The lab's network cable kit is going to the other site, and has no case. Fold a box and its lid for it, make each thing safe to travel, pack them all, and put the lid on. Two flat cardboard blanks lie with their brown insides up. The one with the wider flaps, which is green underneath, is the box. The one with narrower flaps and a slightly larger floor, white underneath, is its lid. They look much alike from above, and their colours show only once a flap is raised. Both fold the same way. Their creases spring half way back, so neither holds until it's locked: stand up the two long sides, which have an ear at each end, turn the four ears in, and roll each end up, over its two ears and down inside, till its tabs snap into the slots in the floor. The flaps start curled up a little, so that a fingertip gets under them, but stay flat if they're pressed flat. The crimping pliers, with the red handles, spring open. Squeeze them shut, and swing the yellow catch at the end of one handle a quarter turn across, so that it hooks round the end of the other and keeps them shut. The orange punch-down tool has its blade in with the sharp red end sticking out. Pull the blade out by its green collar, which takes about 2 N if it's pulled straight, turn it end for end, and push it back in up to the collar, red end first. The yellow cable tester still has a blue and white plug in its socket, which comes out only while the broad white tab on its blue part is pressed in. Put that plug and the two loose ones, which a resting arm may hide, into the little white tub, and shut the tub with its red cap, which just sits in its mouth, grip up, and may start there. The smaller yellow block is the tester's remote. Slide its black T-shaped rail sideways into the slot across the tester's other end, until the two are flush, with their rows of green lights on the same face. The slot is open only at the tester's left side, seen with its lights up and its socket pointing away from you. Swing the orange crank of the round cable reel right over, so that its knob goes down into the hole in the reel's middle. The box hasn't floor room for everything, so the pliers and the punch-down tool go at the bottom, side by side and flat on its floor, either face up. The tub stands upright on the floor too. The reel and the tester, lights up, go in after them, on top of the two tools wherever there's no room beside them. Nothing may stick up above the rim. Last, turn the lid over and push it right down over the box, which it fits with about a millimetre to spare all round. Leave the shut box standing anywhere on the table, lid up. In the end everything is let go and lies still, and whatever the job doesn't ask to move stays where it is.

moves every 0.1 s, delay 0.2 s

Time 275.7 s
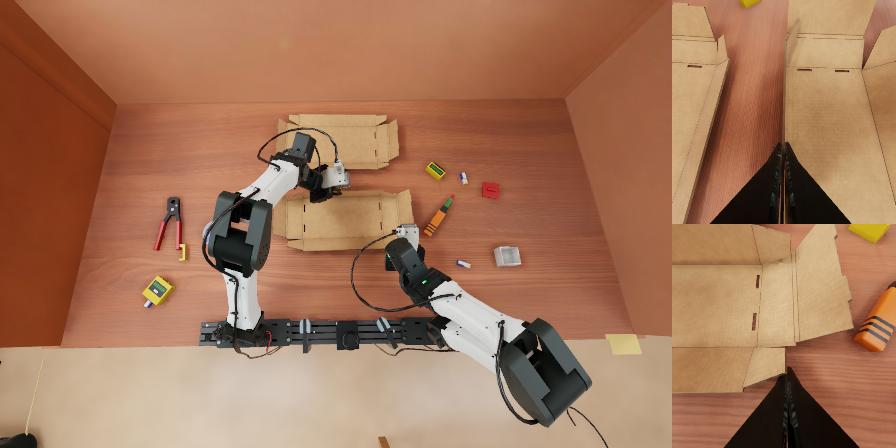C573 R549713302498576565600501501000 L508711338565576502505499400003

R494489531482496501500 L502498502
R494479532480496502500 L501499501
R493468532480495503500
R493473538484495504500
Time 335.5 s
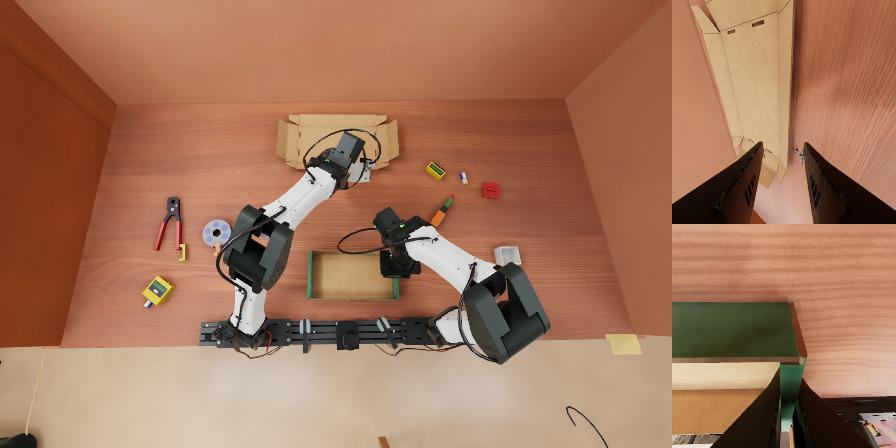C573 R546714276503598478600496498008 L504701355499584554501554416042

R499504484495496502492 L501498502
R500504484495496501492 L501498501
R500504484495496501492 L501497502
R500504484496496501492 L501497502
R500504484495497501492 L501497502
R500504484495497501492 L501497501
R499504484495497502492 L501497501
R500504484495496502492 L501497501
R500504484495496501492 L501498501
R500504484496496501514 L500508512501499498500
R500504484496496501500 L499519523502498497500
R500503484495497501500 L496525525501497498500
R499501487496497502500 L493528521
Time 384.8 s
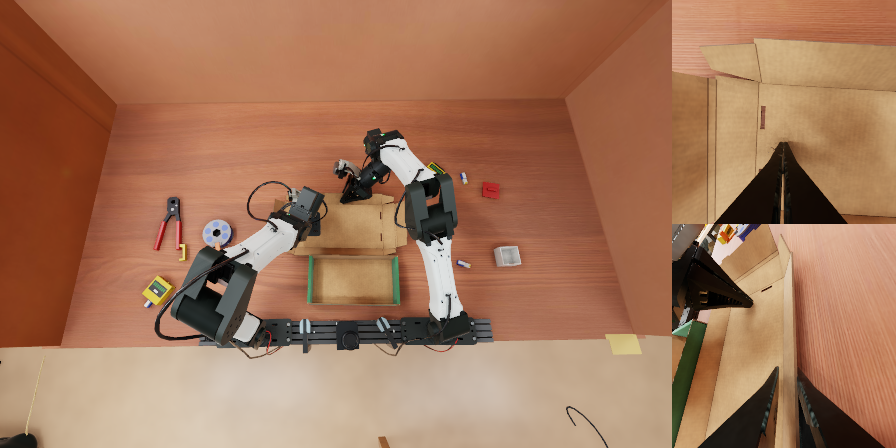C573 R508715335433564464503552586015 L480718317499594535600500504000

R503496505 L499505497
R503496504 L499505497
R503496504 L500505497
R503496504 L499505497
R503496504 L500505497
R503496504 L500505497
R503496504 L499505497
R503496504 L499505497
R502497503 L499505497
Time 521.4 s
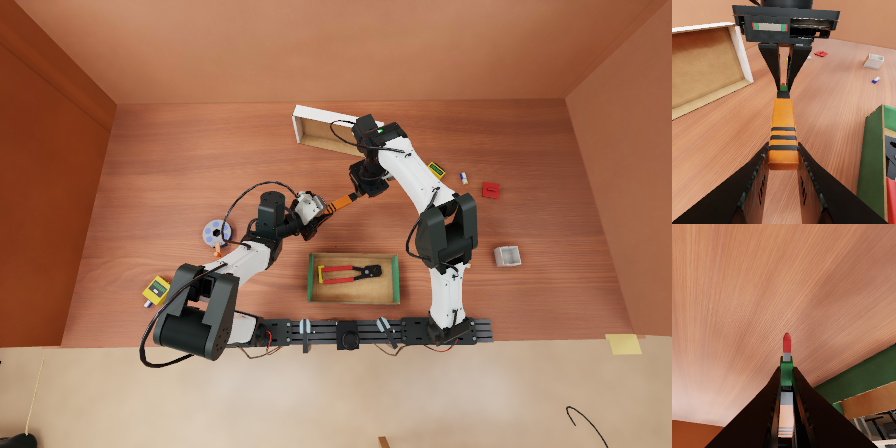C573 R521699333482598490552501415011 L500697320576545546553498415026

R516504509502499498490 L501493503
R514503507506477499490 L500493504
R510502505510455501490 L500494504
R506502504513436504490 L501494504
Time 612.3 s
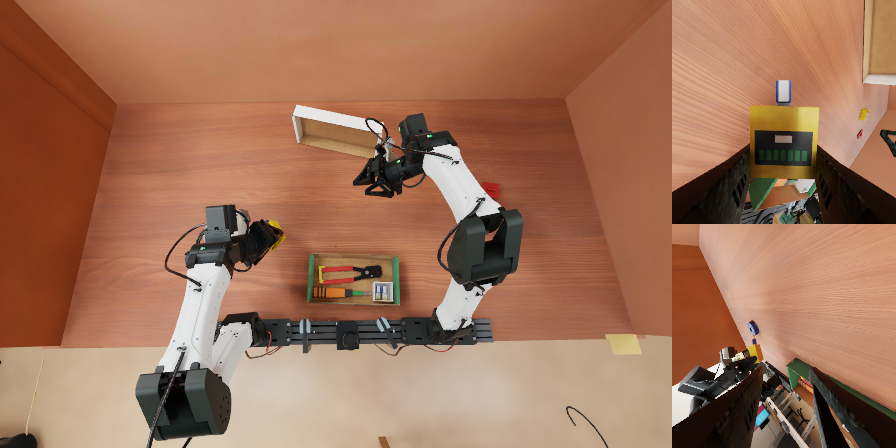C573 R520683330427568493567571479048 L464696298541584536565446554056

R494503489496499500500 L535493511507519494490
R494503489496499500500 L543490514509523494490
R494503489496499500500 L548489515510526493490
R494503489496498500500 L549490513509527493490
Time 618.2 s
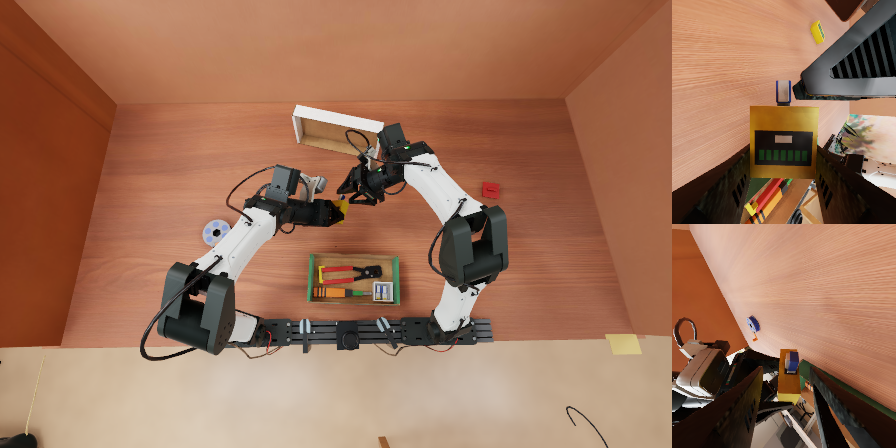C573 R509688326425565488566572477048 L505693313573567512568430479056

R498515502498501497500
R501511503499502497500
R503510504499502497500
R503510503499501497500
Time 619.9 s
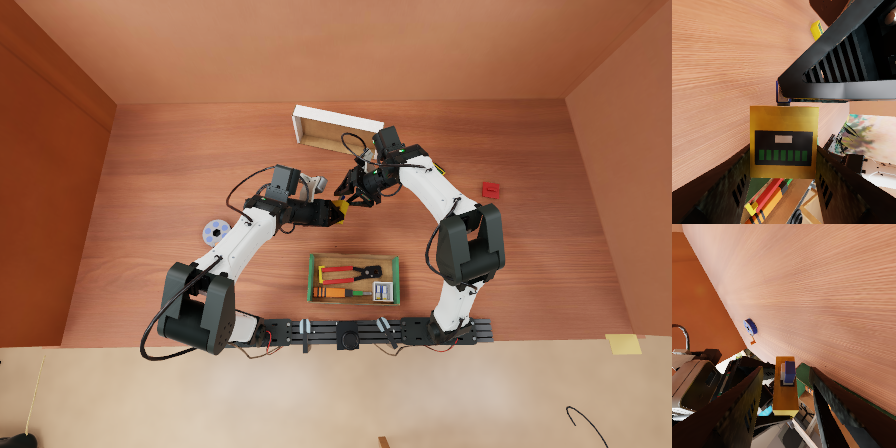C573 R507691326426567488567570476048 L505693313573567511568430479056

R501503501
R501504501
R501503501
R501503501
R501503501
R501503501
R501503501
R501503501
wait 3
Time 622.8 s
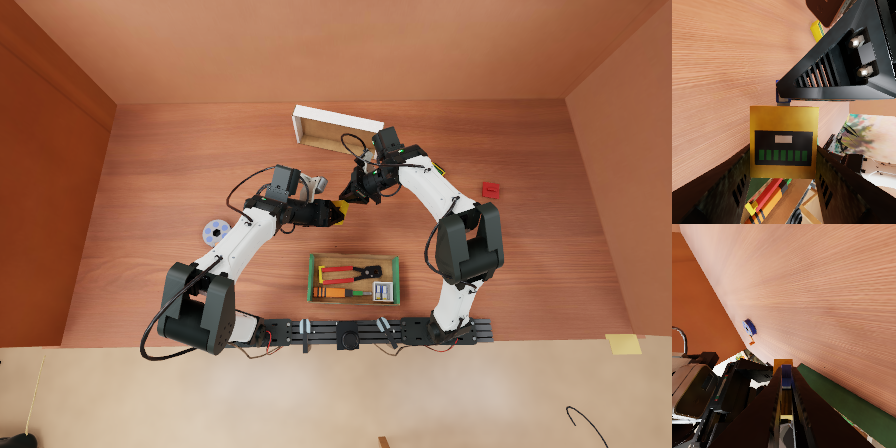C573 R507692326427567488567569475009 L505693312573567511568430479056

L500502476499503498490
L499503474498503498490
L497505472498503499490
L496509475497502500490
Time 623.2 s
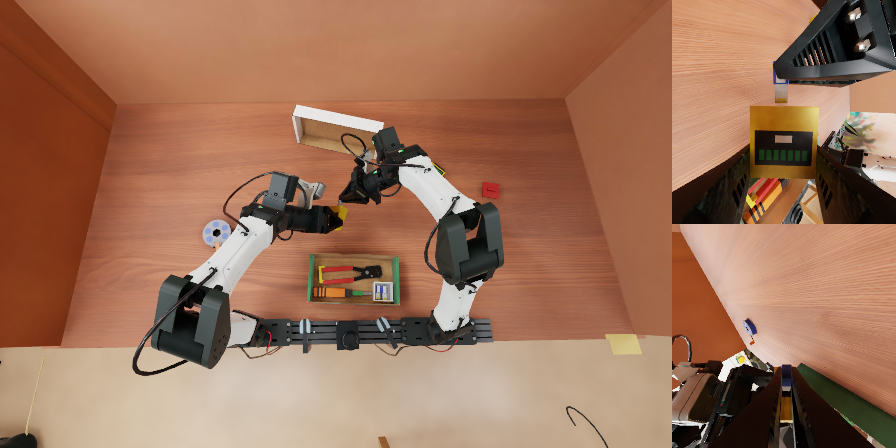C573 R507692326427567488568569475009 L504692308574567512567429478056

L496512477496502501490
L496511485496501501490
L497511491497500502490
L497510495497499502490
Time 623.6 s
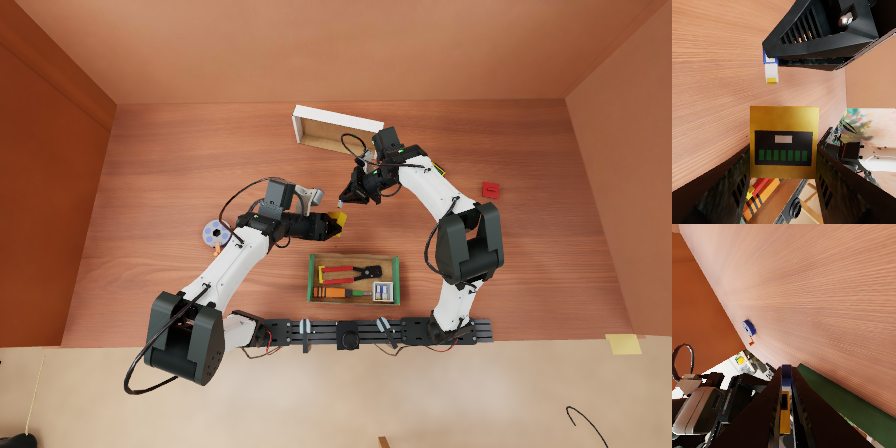C573 R507692326427567488568569475009 L503690303575565512566429477056

L496510498497499502490
L496510500497498502490
L496509500497498502490
L497509500497498502490
L497509500497499502490
L497509500497499502490
L497509500497499502490
L497509500497499502490
L497509500497499502490
L497509500497499502490
L497507500
L497504500
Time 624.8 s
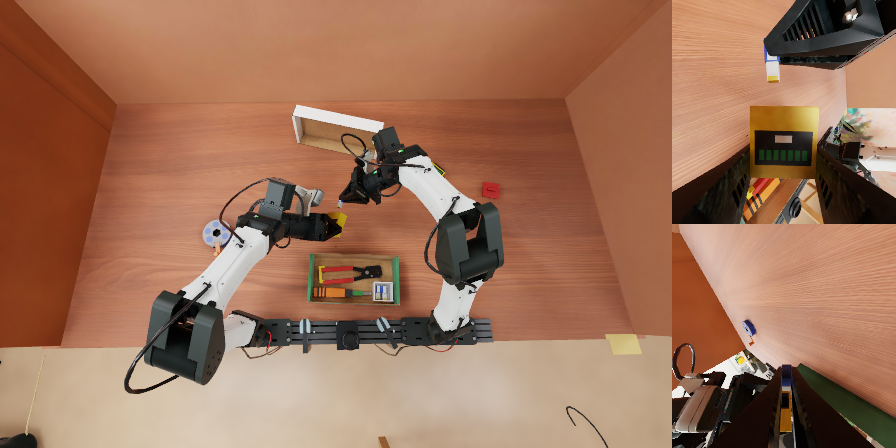C573 R507692326427567488568569475009 L503692303574566511566429478056

L498503500
L498503500
L498503501
L498503500
L498502500
L498503500
L498503501
L498502501
L498502500
L498503501
R512491496502499498491 L498503501
R523482492503498496491 L498502501
R528475490505497495491 L498502501
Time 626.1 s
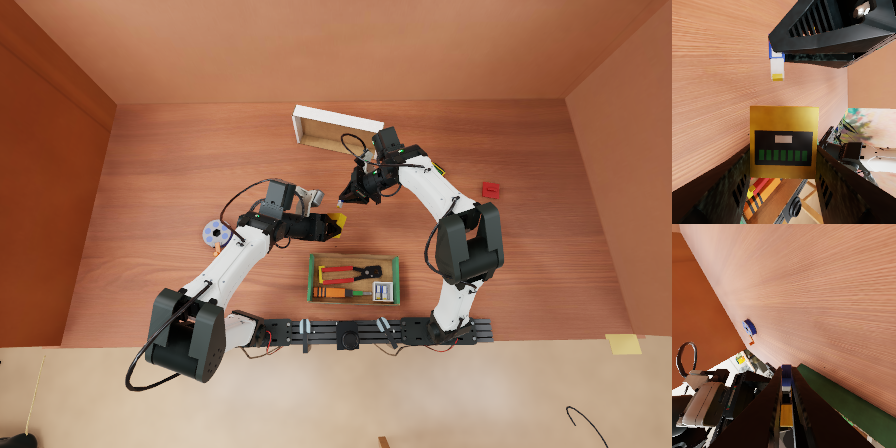C573 R507692326427567487568569475009 L503692303574566510567429478056

R526478485508496492491 L498502501
R521484476509494489491 L498502501
R518495465506492486491 L498502501
R515500472504494488491 L498502501
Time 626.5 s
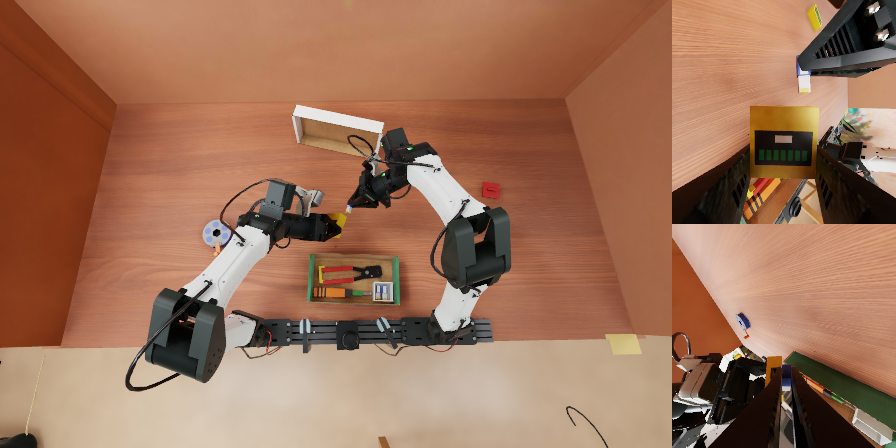C573 R515688319432571483573564475009 L503692303574566510567429478056

R515502471504493487491 L500501504500495504490
R518501466503493485491 L503499507501490507490
R519500464503493484491 L504497508501488508490
R518499468504493485491 L505497509500488508490
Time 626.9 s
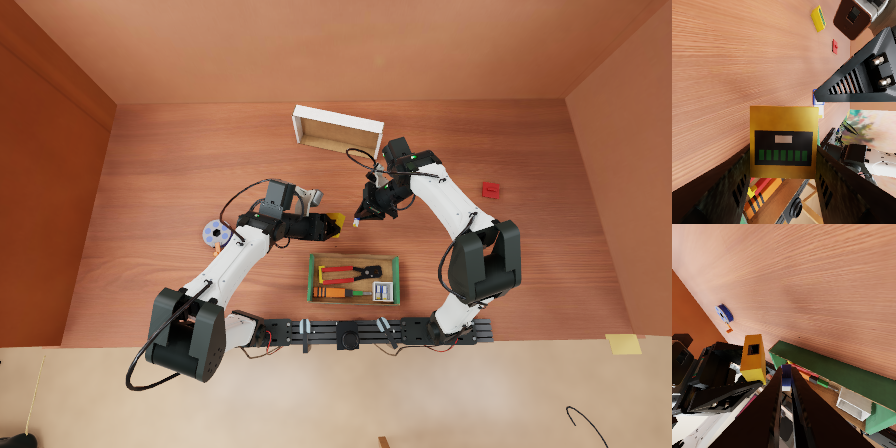C573 R519690310440577479580556477009 L502693304572568512569430481056

R518500471504494486491 L503498510500487508490
R519501471503495486491 L502500510499487508490
R519500471502496486491 L502504509498488508490
R521501468502495484491 L502504511498486509490
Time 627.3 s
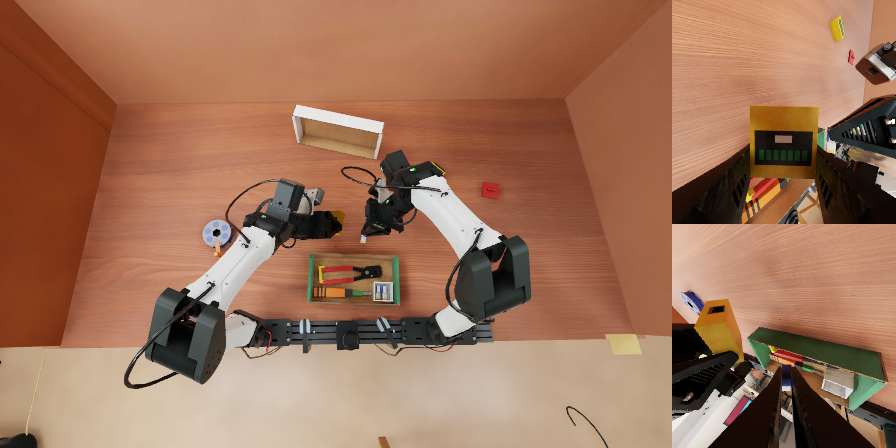C573 R523691300452584475587544481009 L502695306564575517577437490056

R523502464502495483491 L502505511497485511490
R523502465502495483491 L501506510497485511490
R524502464502495482491 L500506511498484511490
R525503464502495482491 L500505512498483512490
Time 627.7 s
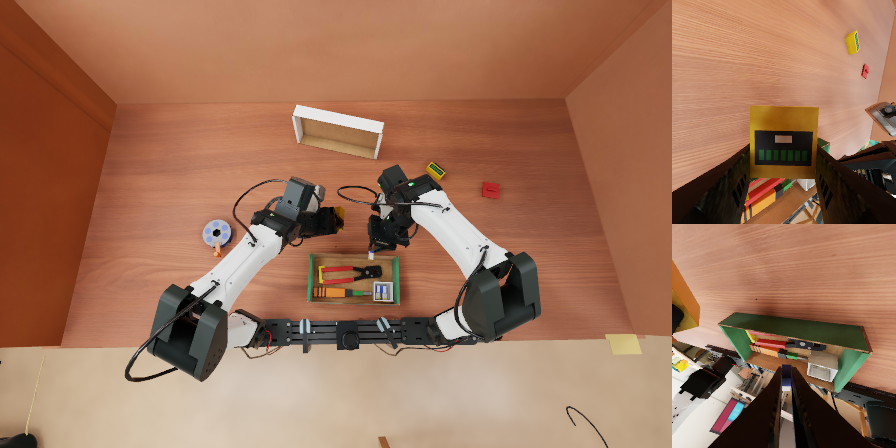C573 R528692288465589471593532485009 L503696309554581522583444501056

R525503465502495482491 L500505511498484511490
R526503466502495482491 L500504512499483511490
R526504465502495481491 L499505512499483512490
R526504467502496482491 L500504512499484511490
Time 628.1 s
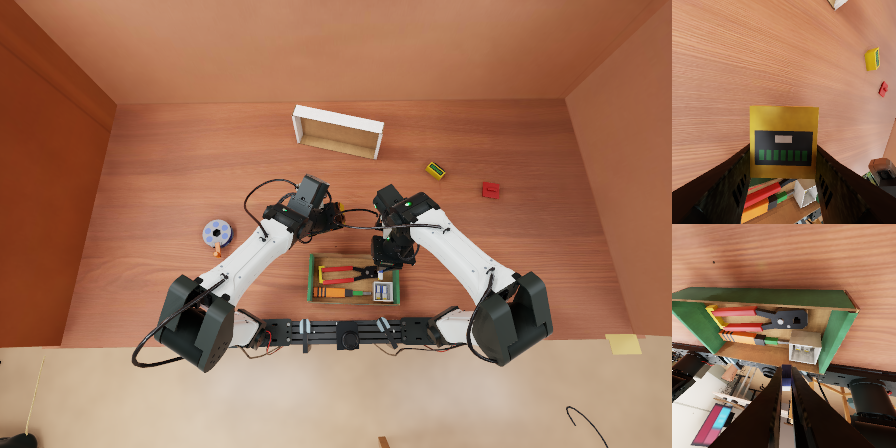C573 R534694274482593466598516492009 L503697312540588527588455516056

R519503482503498486491 L500504514500482513490
R514502496503500490491 L499505515500479514490
R510501501503501493491 L500505516500478516490
R508500501503500495491 L499505517500476516490
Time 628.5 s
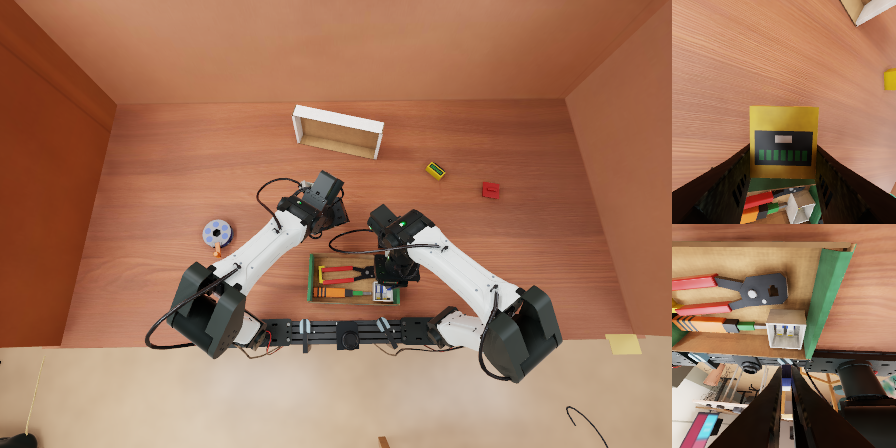C573 R538695266494593464600505495009 L504699315527592528589465529056

R508500500503500495491 L499504518501476517490
R507500500502499495491 L499504519501476517490
R507500500502499496491 L499506519502476517490
R507500500502499496491 L499508519503477516490
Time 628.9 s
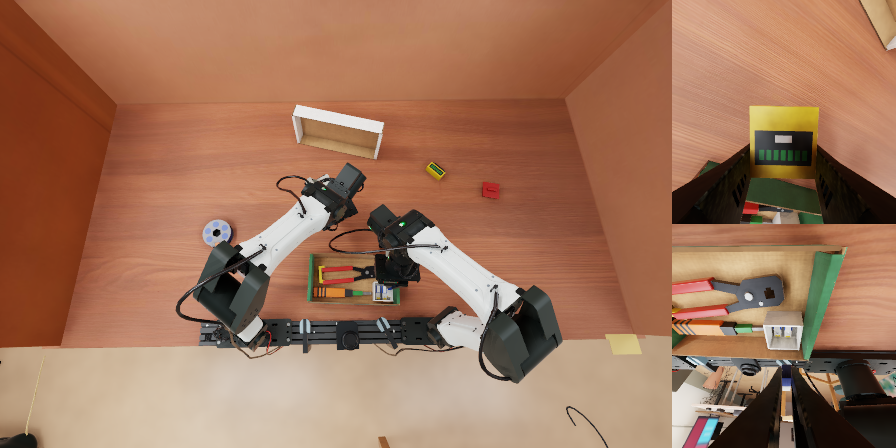C573 R539695267495594465600503494009 L504700319505597525586483548056

R507500500502499496491 L499516518503478515490
R507500500502499496491 L499522516503479514490
R507500500502499496491 L498518511504485511490
R507500500502499496491 L497518506504491507490
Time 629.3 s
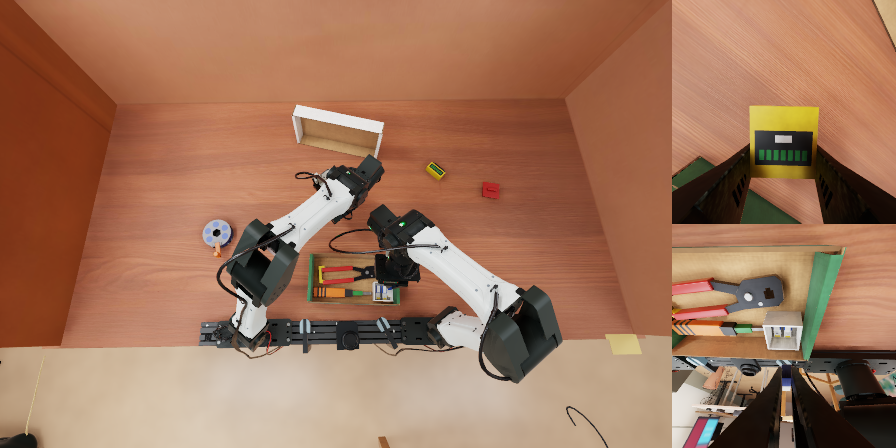C573 R539695267495594465600503494009 L504704324485596521576498565056

R506500499502499497491 L498515503504495504490
R504499499502499498491 L498516502504497504490
R502499499 L497519500502498504490
R501498500 L494520497501499505490
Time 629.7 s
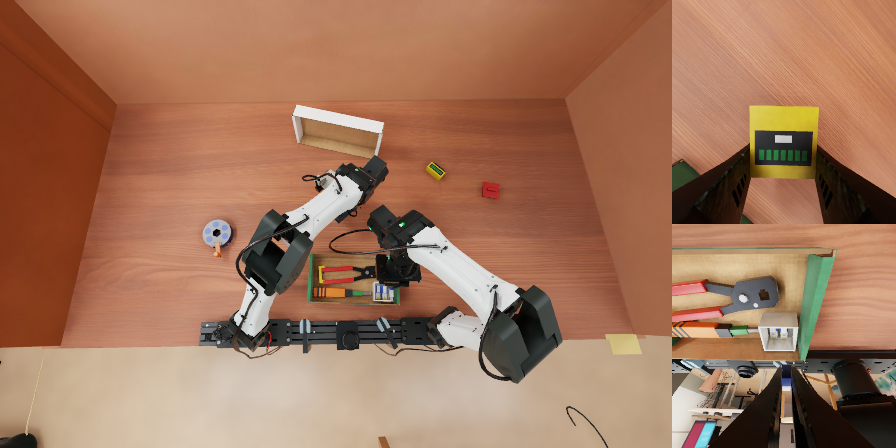C573 R540696267498594466600500495009 L505709327479595521569499573056

R501498500 L492520495500499505490
R501498499 L492517494500499505490
R501498499 L492517494500499505490
R501498499 L493517495500499505490
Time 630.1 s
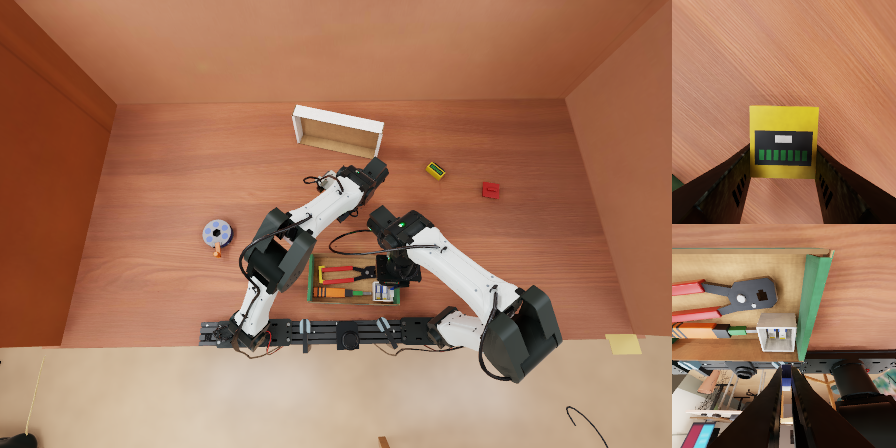C573 R540696267499594466600500495009 L505712328479595522569498573056

R500498500 L493519495500499505490
R500498500 L492518494500499505490
L492515494500499505490
L492512494500499505490
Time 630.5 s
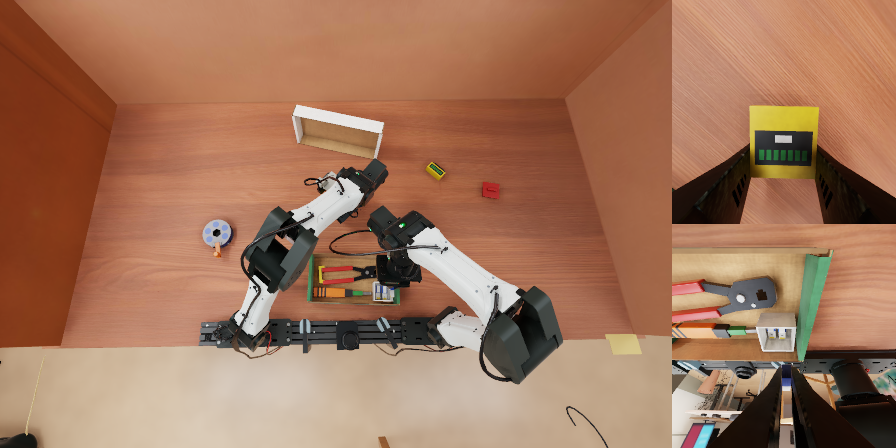C573 R540696267498594466600500495009 L505714328480595522568498573056

L493511494500500505490
L493511494500500505490
L492511494500499505490
L492511494500499505490
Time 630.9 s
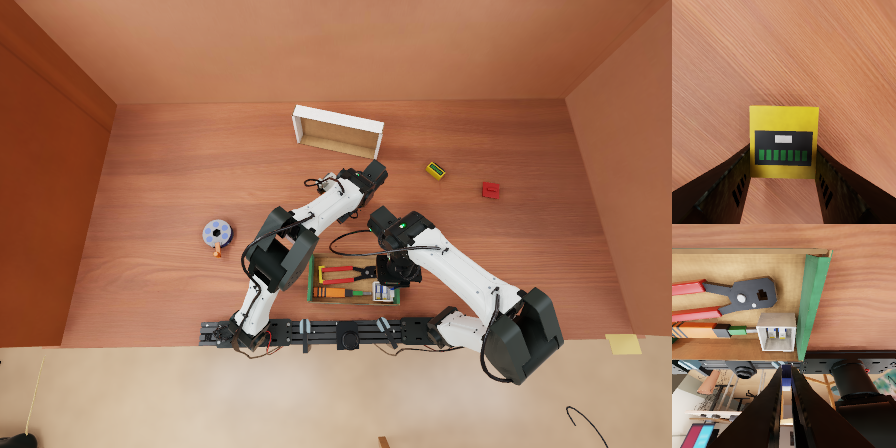C573 R540696267498594467600500495009 L505715328480595522568498573056

L492511494500499505490
L492511494500499505490
L492511494500499505490
L494508495500500505490
L497504498500500503490
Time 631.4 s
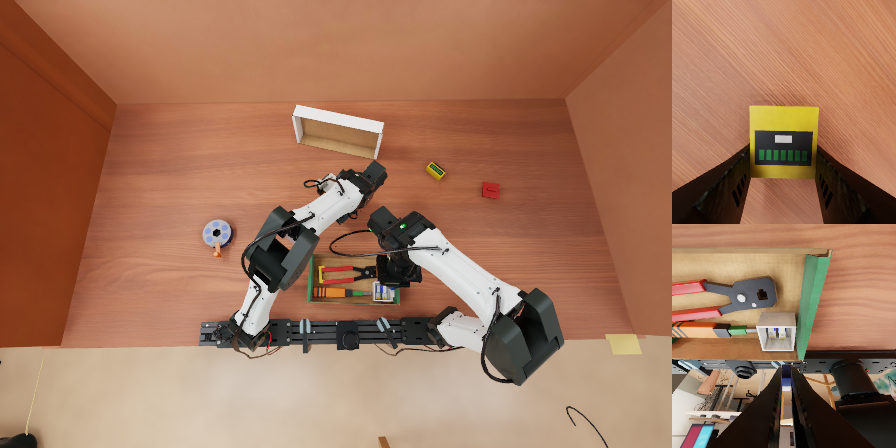C573 R540695267498594467600500495009 L505716327478595522568499573056

hold
hold
hold
hold
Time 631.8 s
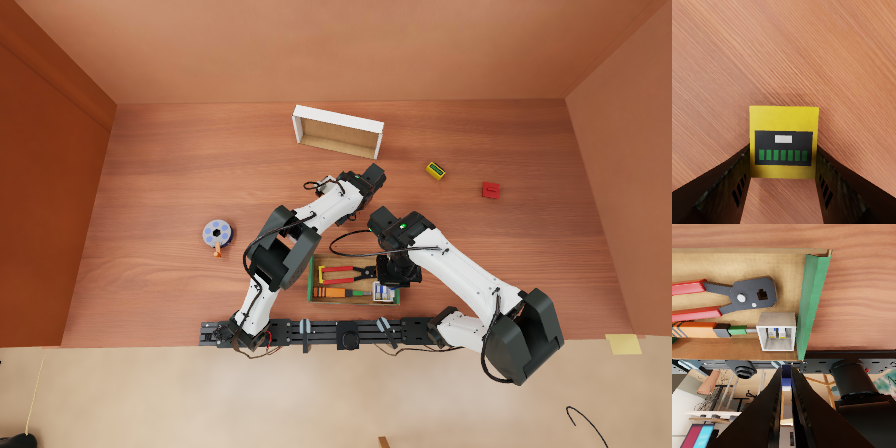C573 R540695267498594467600500495009 L503718327476595521568501574056

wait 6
R495510499499500500491
R491518498498501501491
R491520497497501501491
R493520496496502500491
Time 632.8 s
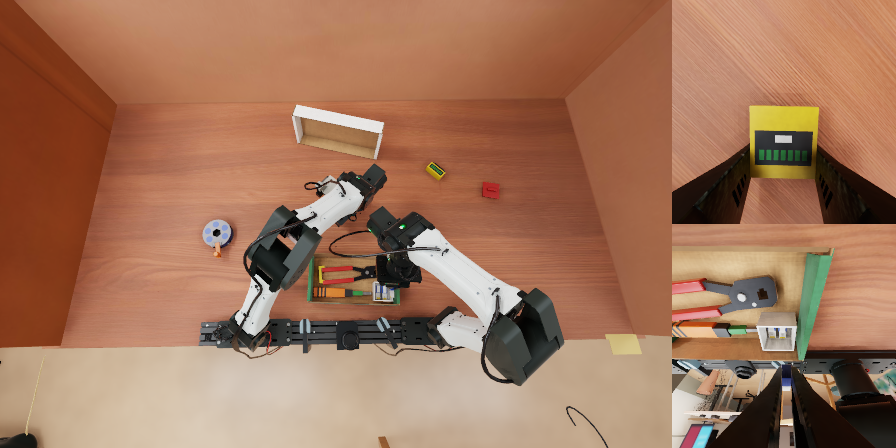C573 R539697267498595468600501496009 L503718327475594522568501573056

R493519496496502500491
R492518496496502501491
R493514496496502501491
R495512496496501501491
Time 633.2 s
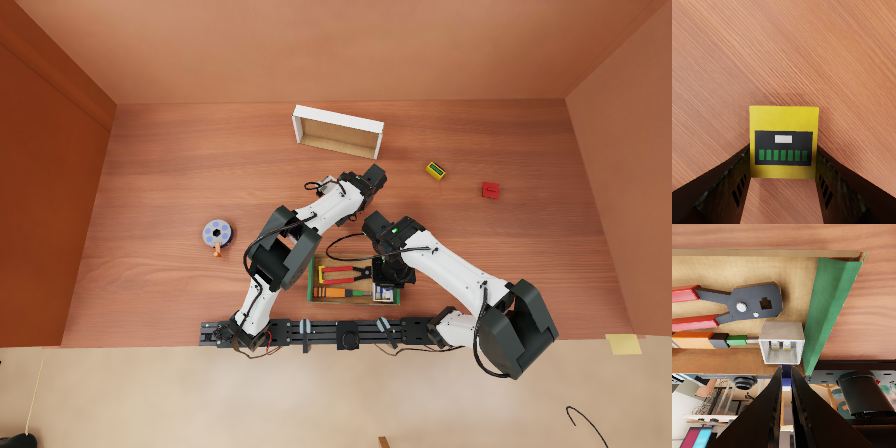C573 R538703266499595468600500496009 L503718327475594522568501573056

R496512496496501501491
R497513496497501501491
R497511496497501501491
R499506499498501500491
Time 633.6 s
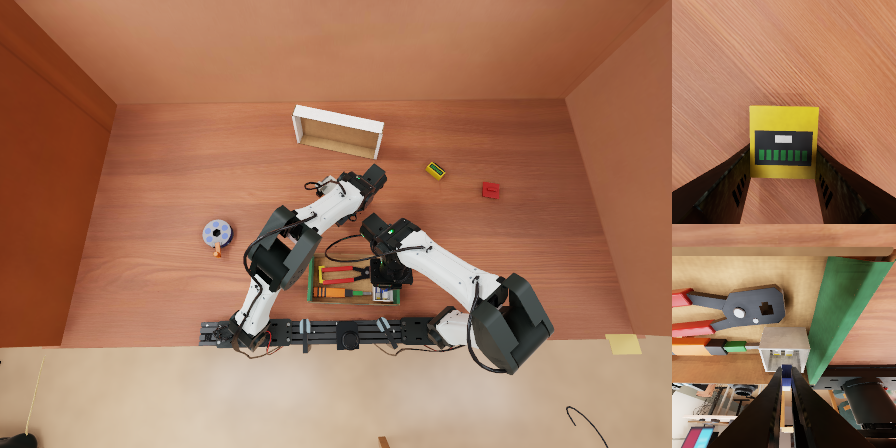C573 R537706266499594467600500495009 L503718327475594522568501573056

R501504501500501499491
R500504501
R500503501
R500503501
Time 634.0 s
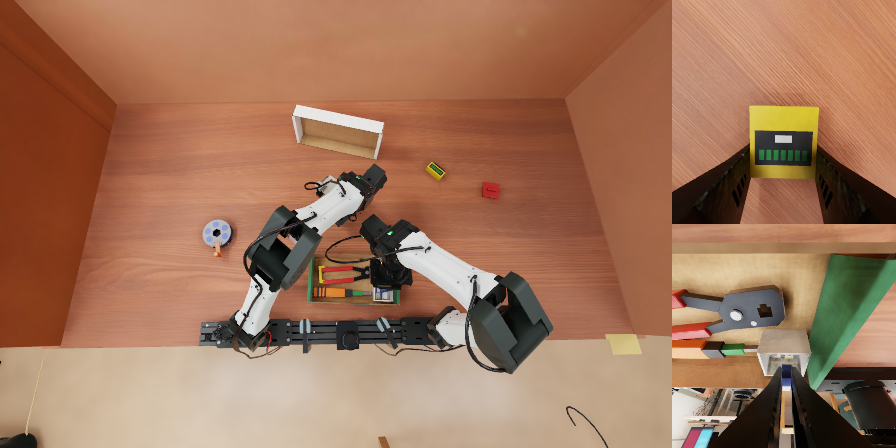C573 R538706266499594467600500495009 L503718327475594522568501573056

R500503501
R499503501
R499503501
R499503501
R500503500
R500503501
R500503500
R500503500
R500503500
R500503501
R499504504
R499505506499500501491
R499505508
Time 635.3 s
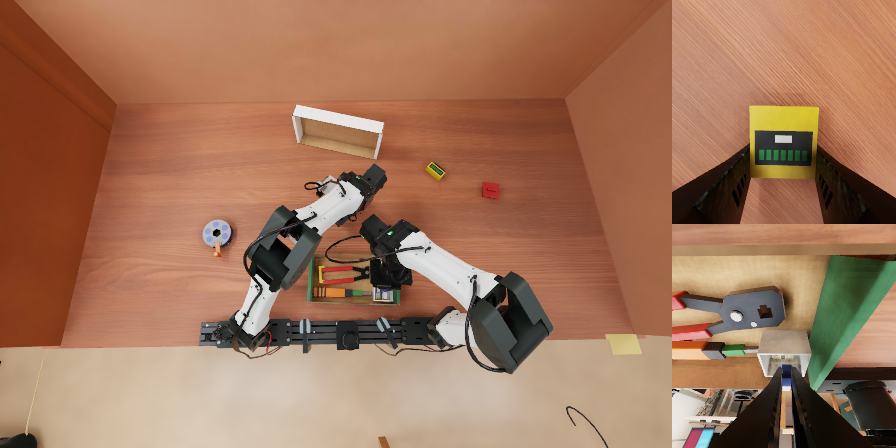C573 R537706266498595467600500494009 L503718327475594522568501573056

R498504507
R499501505
R500499502500500501491
R500499501
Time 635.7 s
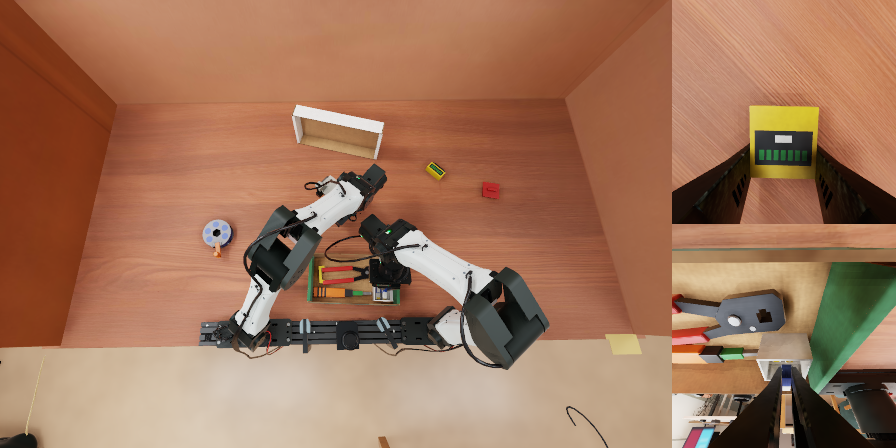C573 R537708266499594466600499495009 L503718327475594522568501573056

hold
R499499502
R499499502
R500499502
hold
hold
R500499502
R500499502
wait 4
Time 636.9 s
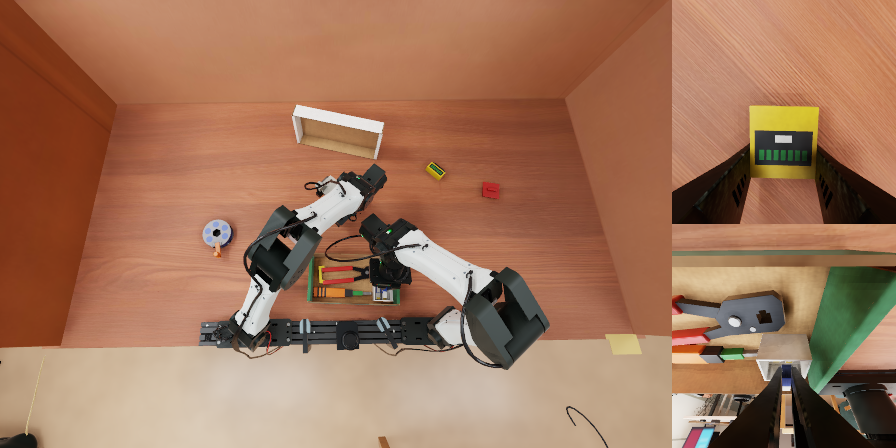C573 R537708267499594466600499495009 L503718327475594522568501573056

hold
R502490506502504499491
R503479511504508499491
R503471516505511500491 L500500500500500500519
R502468520507513500491 L500500500500500500519
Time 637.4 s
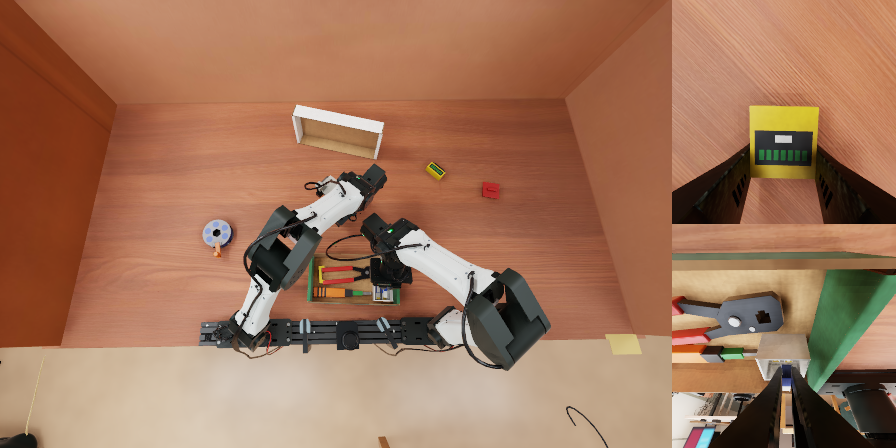C573 R538705267498594467600499493009 L503718327475594522568501573056

R512471523506517497491 L500500500500500500516
R521474525506520495491
R519482521505517495491
R517490519503513494504 L504485499501500499500
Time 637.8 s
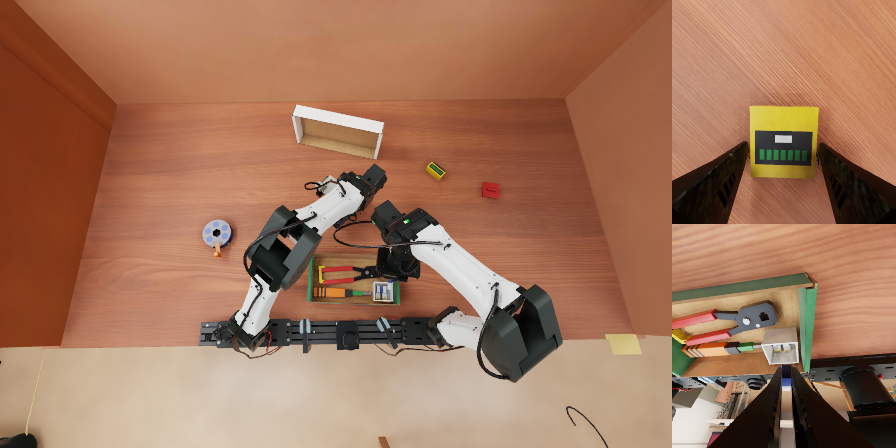C573 R541697272494596472598500479009 L503718327475594522568501573073

R517496518501511494500 L507471498502500498500
R514499514501508495500 L508470499503500497500
R515501514500508495505 L510462500505500496500
R517502515499509495500 L510451500506500495500
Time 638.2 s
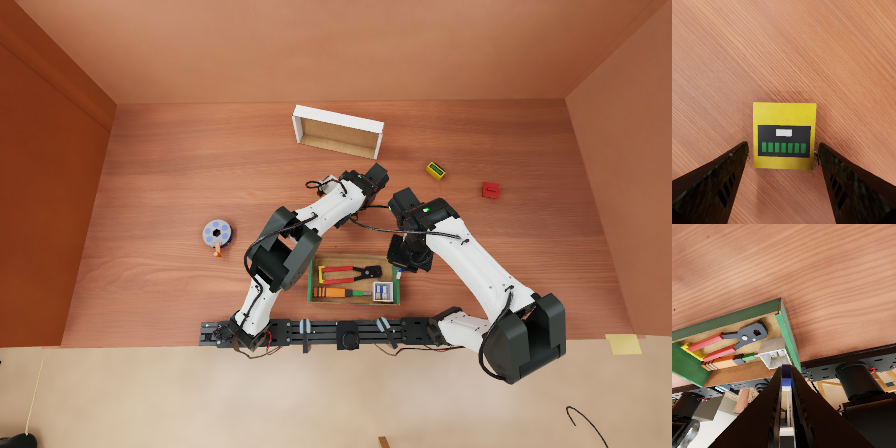C573 R547693278493597477594498465009 L504716326475594521568502573073

R515501514499507495500 L510453502506500494500
R519501519500509495509 L499453498505504495500
R525500526502512495500 L485457490502508498500
R529501529503513494500 L476460485499511501500
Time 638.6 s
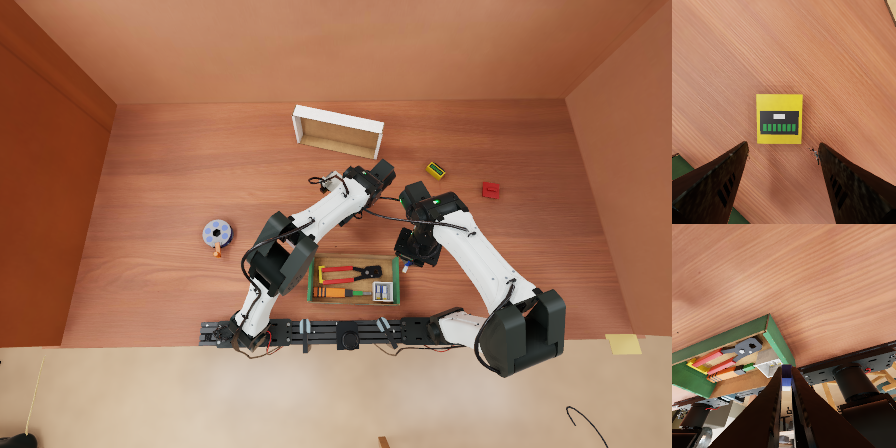C573 R552694282494597478590495457010 L507707326476594523569499573073

R527501527503512494514 L473469483499513501500
R525501525503511494500 L473479485499513500500
R524501525502512494495 L471485486499514500500
R524501525502512494488 L474486489499514498500
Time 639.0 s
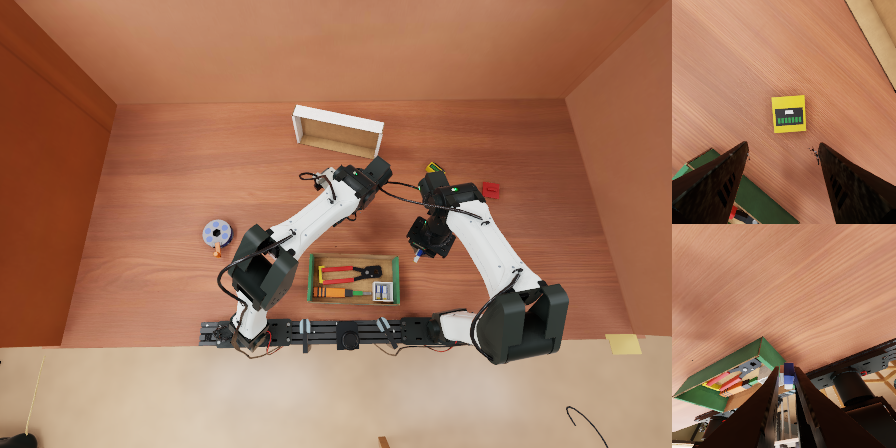C573 R560694289495598481582493443019 L503696322479594526575499566073

R528501528502514494500 L470486486499517498492
R532501530503516494500 L466488483500519498492
R532502529503516494500 L467490482499519499495
R532502529503517493506 L467490481499520500494
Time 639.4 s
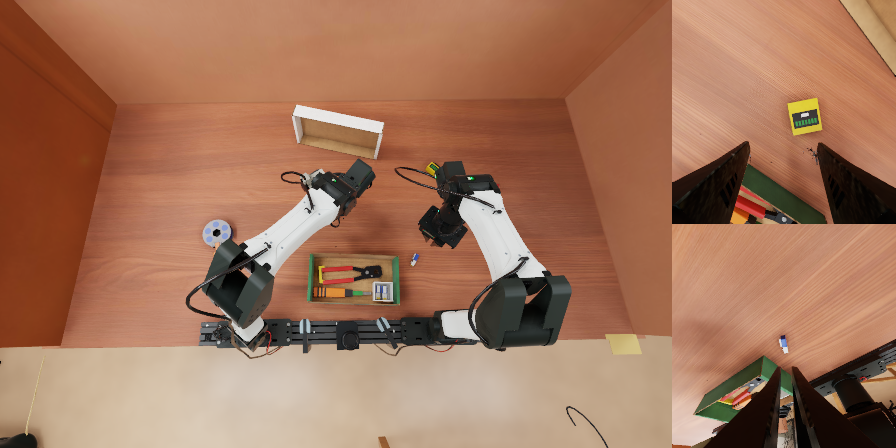C573 R568693297497599484574492433012 L494693318483594529583498556068

R533502530502517493506 L467492481499521500494
R532502529502517493500 L467494481499520500500
R533502529502517494500 L468493481500521500495
R534502530502518494500 L468494480500522500495
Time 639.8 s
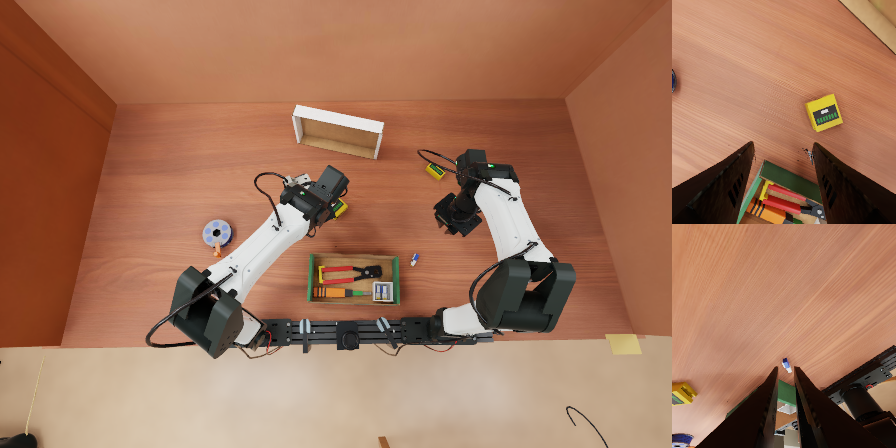C573 R579693306499599489561492421017 L484690314488594532591498541061

R532502529502517494500 L470495481500521500500
R533503529502518493508 L470495480500522500494
R534503529503519493508 L469497479499523500494
R533503528503518494500 L472498479499522500500
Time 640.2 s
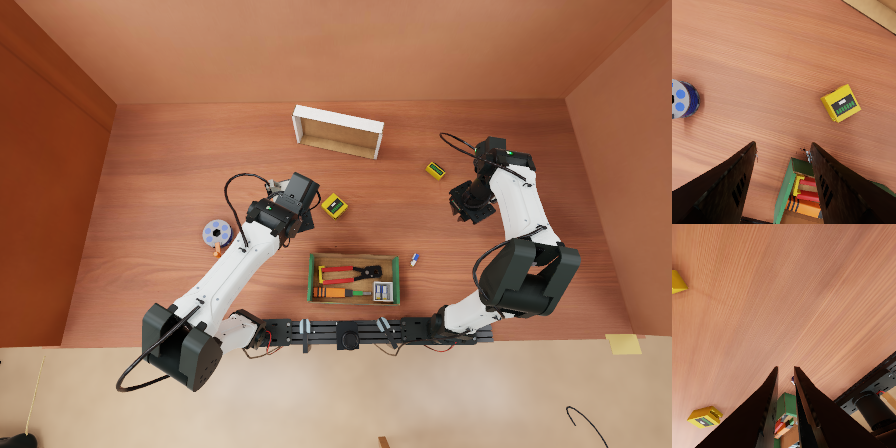C573 R590693315502600492545492411020 L472687308493594535597498523054

R534503527502519494500 L472498478499524500494
R535504528501520494500 L471498476499525500494
R531504523500518495500 L475499477499524500500
R531505523500518495507 L477498478499525500495
